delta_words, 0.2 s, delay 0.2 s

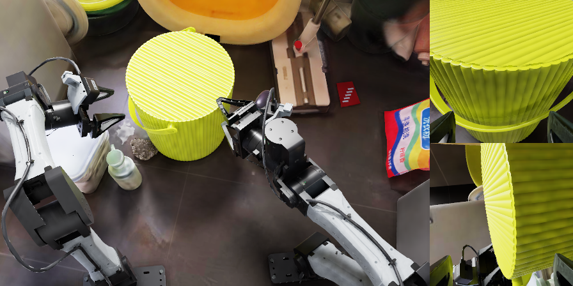R 24 743 407, -63 23 74, 13 97 -19, 79. L -232 778 451, 84 36 42, 45 -1 -89, 70. Camera 1032, 0 91 41, 100 0 0

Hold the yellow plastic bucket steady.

R left 1 up 4 tipaway 1 open 1 L right 0 tipaway 0 open 1
